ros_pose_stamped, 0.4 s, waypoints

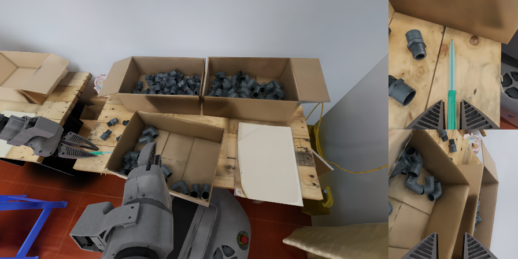R 241 76 192, 68 46 -57, 47 32 82, 31. L 204 375 20, 20 -46 -87, -91 -41 0, 19. Base. Camera 148 -101 571, 43 25 -87, 38 -92 -8
right_pose: {position: {x: 0.2407, y: 0.0759, z: 0.1921}, orientation: {x: 0.416, y: 0.783, z: 0.408, w: 0.218}}
right_gripper: {position: 0.0310}
left_pose: {position: {x: 0.2043, y: 0.3747, z: 0.0197}, orientation: {x: 0.811, y: -0.526, z: 0.216, w: 0.141}}
left_gripper: {position: 0.0191}
base: {forward: 0.0000, left: 0.0000, turn_left: 0.000}

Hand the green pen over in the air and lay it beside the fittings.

right_pose: {position: {x: 0.2416, y: 0.0760, z: 0.1914}, orientation: {x: 0.419, y: 0.781, z: 0.407, w: 0.220}}
right_gripper: {position: 0.0324}
left_pose: {position: {x: 0.2028, y: 0.3784, z: 0.0277}, orientation: {x: 0.809, y: -0.527, z: 0.221, w: 0.140}}
left_gripper: {position: 0.0209}
base: {forward: -0.0001, left: 0.0000, turn_left: 0.000}
